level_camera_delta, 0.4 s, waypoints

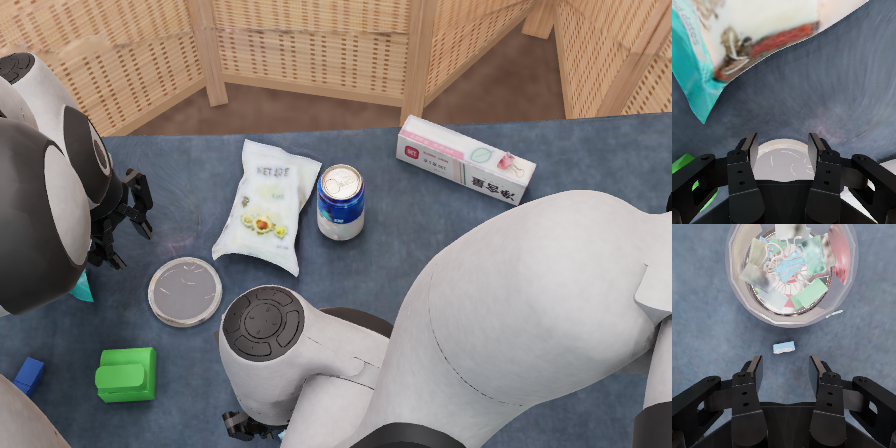R -59 947 233, 1 100 0, 93 0 38, 42. L -279 954 472, 18 98 -11, 56 -1 83, 46. Camera 1017, 0 88 47, 100 0 0

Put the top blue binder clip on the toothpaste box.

R497544502500487500501 L500500500500500500500
